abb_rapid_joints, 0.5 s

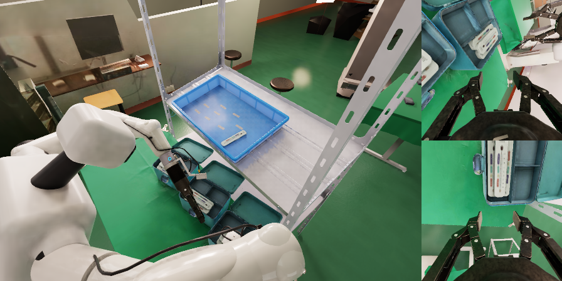R joints 162 -40 -152 46 -40 -81 -33, 414 -452 228, 17 12 -98, 96 20 19, 60. L joints -108 72 82 -74 57 48 -106, 378 -216 214, -4 -87 -49, -32 -46 83, 60. Camera 178 -517 1047, 44 54 -72, 77 -64 0
T_ROB_R: MoveAbsJ [162.4,-39.8,-152.4,46.1,-40.1,-81.0,-32.8], vmax, fine, tool0;
T_ROB_R: g_MoveTo 59.8;
T_ROB_L: MoveAbsJ [-108.2,71.7,82.3,-74.2,57.4,48.2,-105.6], vmax, fine, tool0;
T_ROB_L: g_MoveTo 59.9;

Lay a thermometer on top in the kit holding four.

Stop;
